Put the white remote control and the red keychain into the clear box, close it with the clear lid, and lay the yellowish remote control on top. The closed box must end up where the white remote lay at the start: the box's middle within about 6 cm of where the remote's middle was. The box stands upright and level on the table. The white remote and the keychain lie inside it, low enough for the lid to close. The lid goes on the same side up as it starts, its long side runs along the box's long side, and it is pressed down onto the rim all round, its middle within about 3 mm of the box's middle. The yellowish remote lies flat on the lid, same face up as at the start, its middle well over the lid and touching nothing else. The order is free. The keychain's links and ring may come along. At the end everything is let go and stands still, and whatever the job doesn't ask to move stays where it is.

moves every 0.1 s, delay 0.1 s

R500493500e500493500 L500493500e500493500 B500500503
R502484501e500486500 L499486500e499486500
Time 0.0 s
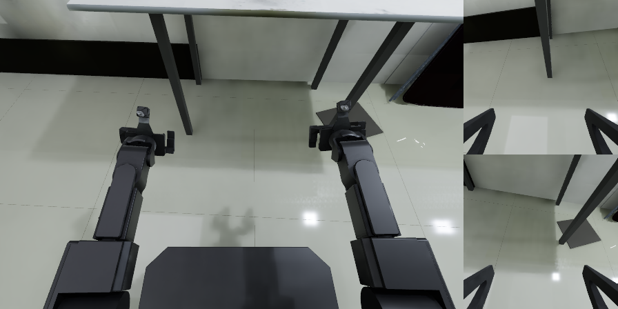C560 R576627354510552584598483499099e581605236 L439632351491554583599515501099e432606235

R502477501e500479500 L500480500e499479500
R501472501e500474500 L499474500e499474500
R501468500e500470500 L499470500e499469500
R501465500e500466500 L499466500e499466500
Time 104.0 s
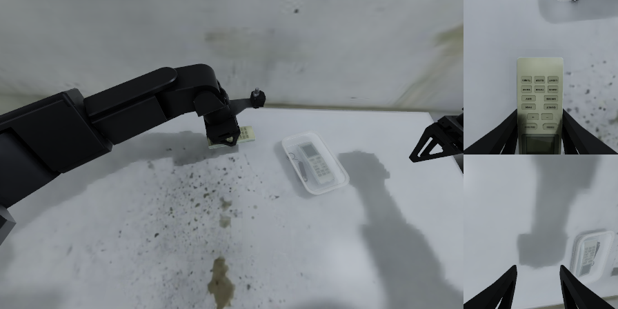C560 R603603305469594487410467471048e642518248 L503612324530595504520498402043e416564293

L574490484502506499490e559491529
L571488488503507501490
L569489490501505500490
L566492490501504500490
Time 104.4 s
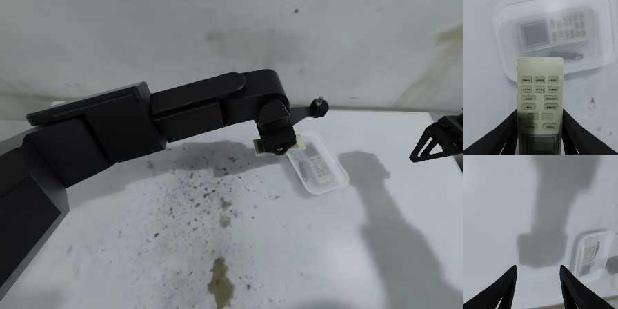C560 R603603305469594487410467471048e642518248 L532609316531595502512498401043e438564302

L546494497e546482513
L530495501502501501490e531477512
L509496506502501503490
L503498506
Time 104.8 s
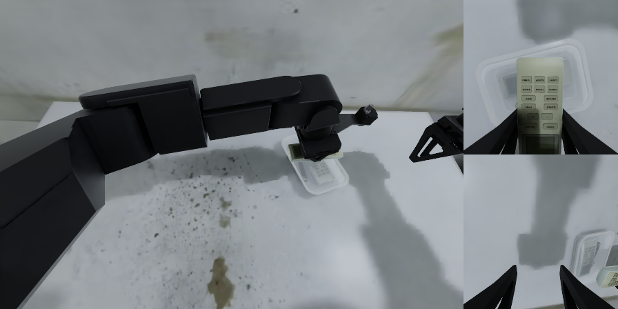C560 R603603305469594487410467471048e642518248 L549607312531595502508500400043e455561306

L501498502
L501497503
L502496502
L501497502
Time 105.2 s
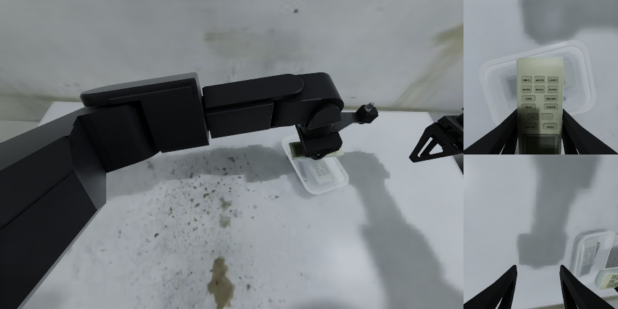C560 R603603305469594487410467471048e642518248 L549607313531595502509500400043e456560306

L502496502
L501497502
L501498501
hold
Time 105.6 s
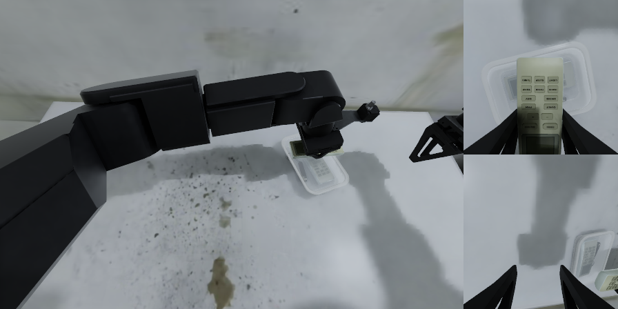C560 R603603305469594487410467471048e642518248 L549607313530595503509500400043e456559306

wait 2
L501503500
L501506501
L503513501
L503516500e505497501
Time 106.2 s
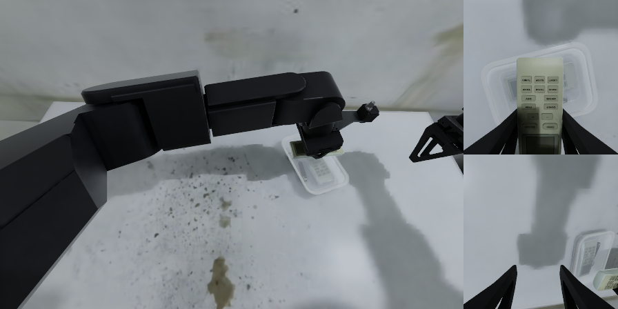C560 R603603305469594487410467471048e642518248 L550608314531595503509500400043e457559306

L503514499e505495502
L500512500
L502507503
L502507502
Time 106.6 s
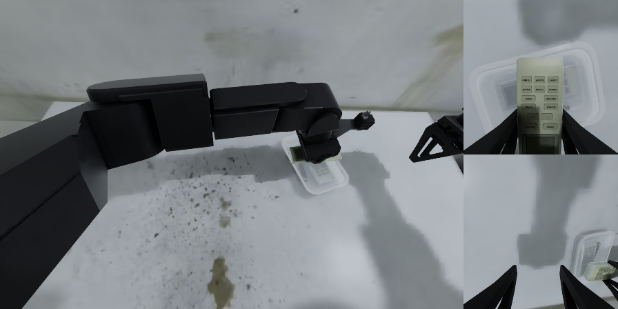C560 R603603305469594487410467471048e642518248 L551613313530595502509500400043e458559307

L502509500
L502509499
L502508499
L502509499e503499500
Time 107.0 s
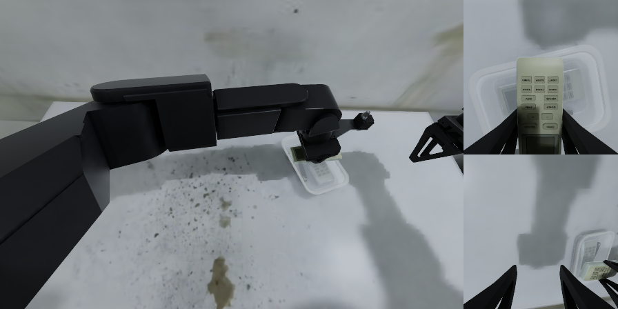C560 R603603305469594487410467471048e642518248 L552615314531595502509500400043e460559307

L501508499e502499500
L499505499
hold
hold
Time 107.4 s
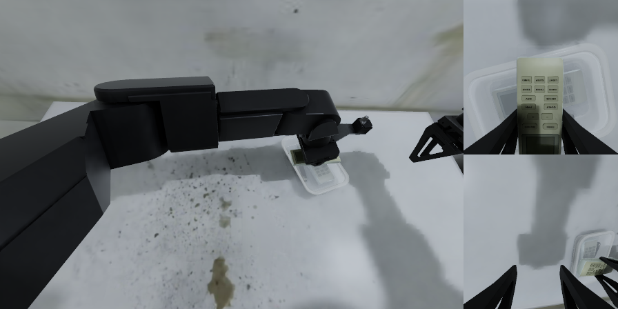C560 R603603305469594487410467471048e642518248 L552617314530595502508500400043e461559306

hold
L500501500500500499524
L500500500500500499524
L499500500500500500521
hold
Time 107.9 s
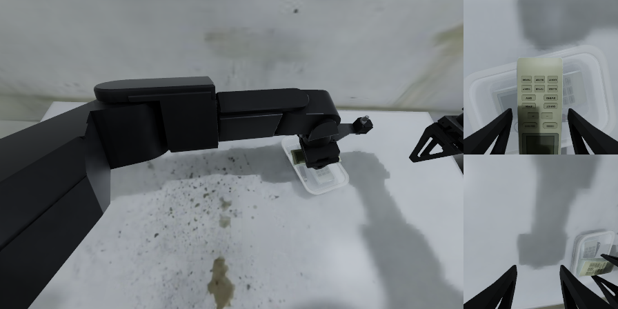C560 R603603305469594487410467471048e642518248 L553617314531595503508500400063e461559306

hold
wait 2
L499493500
L499486500
L500474500
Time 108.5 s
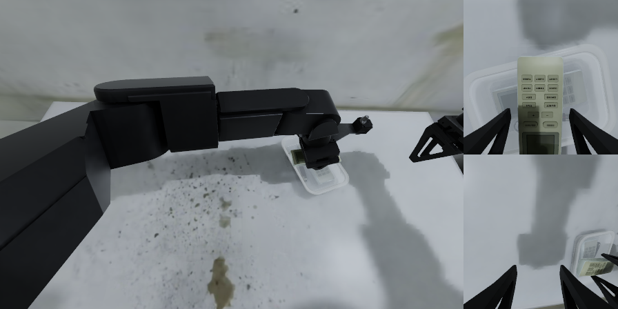C560 R603603305469594487410467471048e642518248 L552617314530595503509500400065e460558307

L500463499
L487464500
L474472497
L452481493e451485503
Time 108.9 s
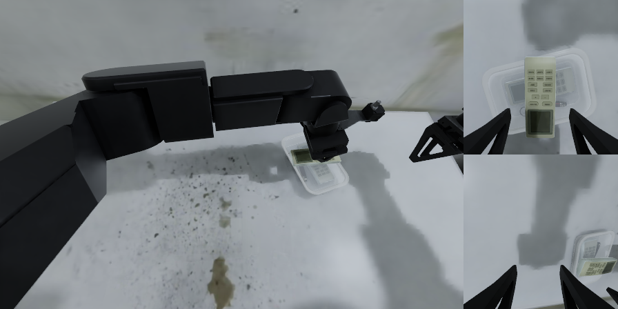C560 R603603305469594487410467471048e642518248 L550606314530595503509500400065e456554308

L442480490e440482500
L436479491
L440482486
L458486486
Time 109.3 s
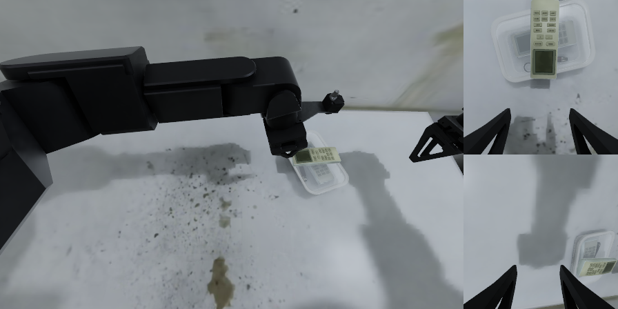C560 R603603305469594487410467471048e642518248 L527600312530595503510500401065e435549308

L474488490e473481496
L490491493e489483501
L495495497
L498500497
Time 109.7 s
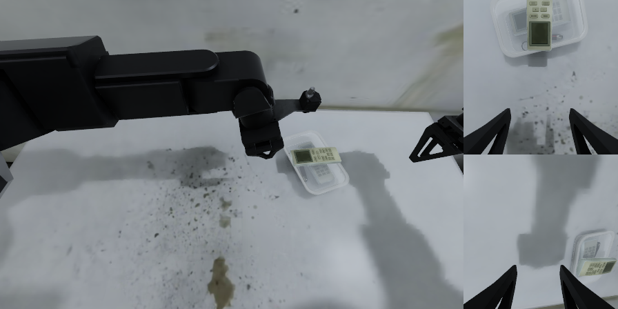C560 R603603305469594487410467471048e642518248 L518596310531595504509501400065e425545306

L498501497
L498500497
L498501497
L498500497
L498500498
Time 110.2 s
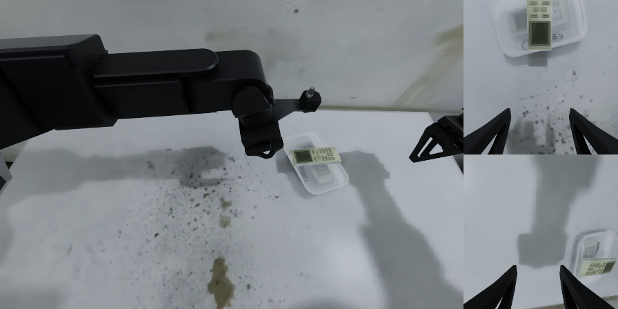C560 R603603305469594487410467471048e642518248 L518596310531595504508501400065e424544306

hold
hold
hold
hold
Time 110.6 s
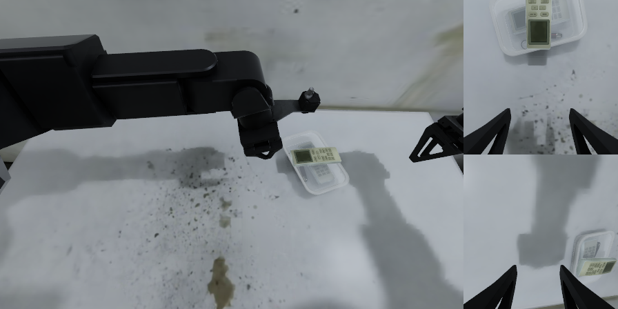C560 R603603305469594487410467471048e642518248 L517596310531595503508501400065e424544306

hold
hold
hold
hold
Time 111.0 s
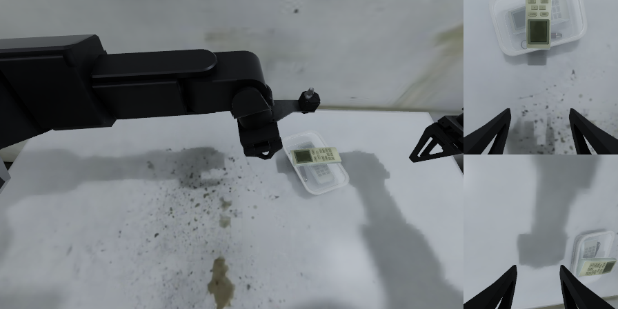C560 R603603305469594487410467471048e642518248 L517596310531595503508501400065e424544306

hold
hold
hold
hold
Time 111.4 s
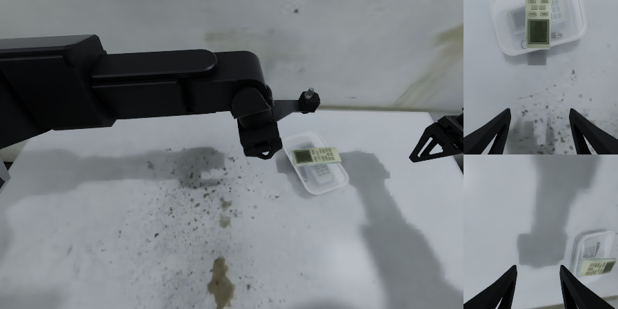C560 R603603305469594487410467471048e642518248 L517596310531595503508501400065e424544306

hold
hold
hold
hold
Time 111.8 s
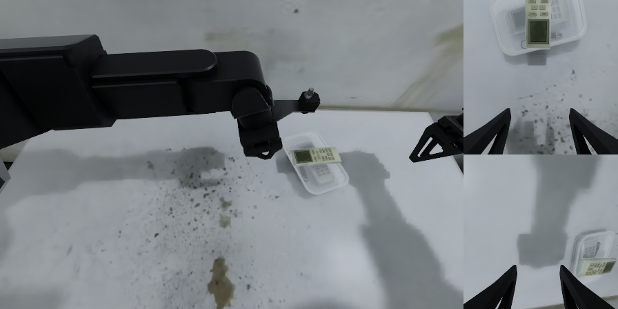C560 R603603305469594487410467471048e642518248 L517596310531595503508501400065e424544306

done
